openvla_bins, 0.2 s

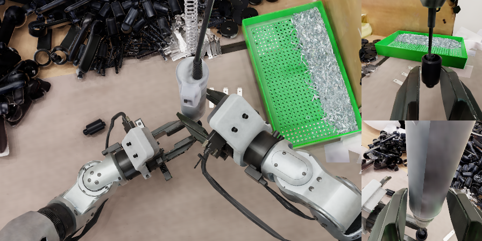R 18 -20 675, -73 -51 46, 63 -77 14, 38. L 20 13 791, 88 -47 8, 47 85 -24, 19. Camera 852, -6 -22 -97

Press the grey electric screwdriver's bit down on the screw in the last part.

127 126 125 128 128 128 2 128 128 128 128 128 128 0
